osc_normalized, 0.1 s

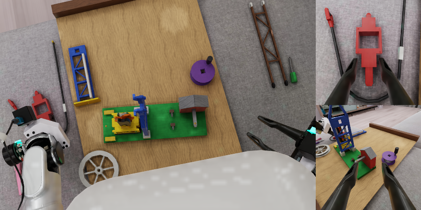R 207 -183 152, 71 66 -25, 68 -73 0, 33. L 327 247 8, 63 10 -77, 21 -98 5, 30. Camera 163 17 781, 19 -4 -98, -20 -98 0

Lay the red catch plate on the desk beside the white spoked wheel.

[0.000, 0.000, 0.000, 0.000, 0.000, 0.000, -0.72, 0.000, 0.000, 0.000, -0.002, 0.011, -0.005, 1.00]
